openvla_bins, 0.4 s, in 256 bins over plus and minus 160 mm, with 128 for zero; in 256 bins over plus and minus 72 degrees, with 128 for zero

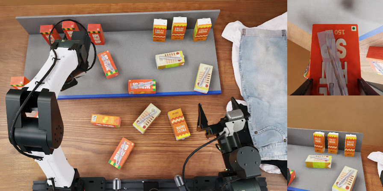R 215 25 726, -20 -92 33, 98 -20 5, 93. L -322 -50 852, -71 25 66, 43 89 13, 41. Camera 901, -2 -31 -95

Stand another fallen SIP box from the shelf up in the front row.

128 128 128 128 128 128 254 127 135 146 95 132 153 91
